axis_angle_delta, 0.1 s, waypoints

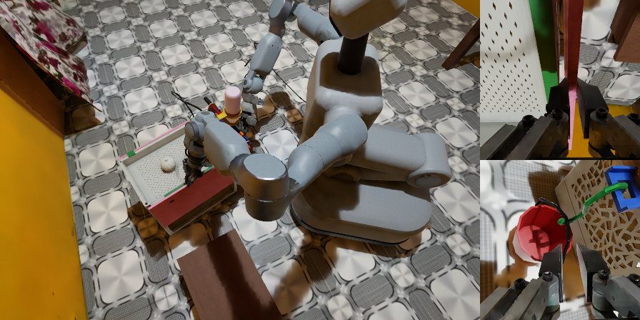R 351 -84 179, 10 70 -71, 75 41 52, 15. L 483 314 422, 28 29 -92, -72 69 0, 8. Camera 208 707 1366, 9 -49 -87, -98 -18 0

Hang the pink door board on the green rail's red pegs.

right position: 0.0 0.0 0.0; rotation: 0.70 -0.71 -0.08 0.5; gripper: 1.6
left position: 0.5 -0.2 0.0; rotation: -0.77 -0.61 -0.21 0.2; gripper: 0.0
